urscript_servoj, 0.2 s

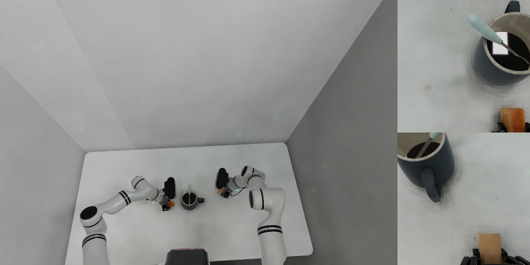R joints 82 95 -49 39 30 41 -97, 409 -153 36, 6 25 -97, 96 -29 -1, 28. L joints -52 -92 -44 -67 -73 65 221, 340 132 34, 2 -16 -99, -99 -13 0, 29. Camera 52 -28 1303, 49 1 -87, 1 -100 0
servoj([1.4367, 1.6600, -0.8513, 0.6859, 0.5227, 0.7096, -1.7006]) # right
rq_move(138) # right
servoj([-0.9094, -1.6046, -0.7611, -1.1694, -1.2810, 1.1320, 3.8653]) # left
rq_move(137) # left

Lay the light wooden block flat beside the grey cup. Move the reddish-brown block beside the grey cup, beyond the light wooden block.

servoj([1.5400, 1.5392, -0.7919, 1.0000, 0.5455, 0.5619, -1.8079]) # right
rq_move(200) # right
servoj([-0.9671, -1.6721, -0.7810, -0.9555, -1.3487, 1.1159, 4.0798]) # left
rq_move(199) # left
